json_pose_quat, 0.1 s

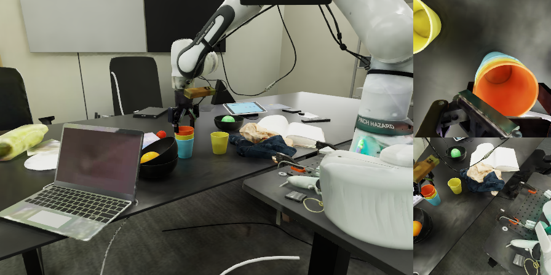R 595 286 116, 1 1 -100, -24 97 0, 82. Camera -333 775 418, 80 -51 -30, -54 -84 0
{"arm": {"position": [0.595, 0.286, 0.116], "rotation": [0.005, -0.119, 0.993, 0.002], "gripper": 0.082}}

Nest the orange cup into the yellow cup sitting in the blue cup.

{"arm": {"position": [0.593, 0.281, 0.141], "rotation": [-0.001, -0.119, 0.993, 0.001], "gripper": 0.089}}
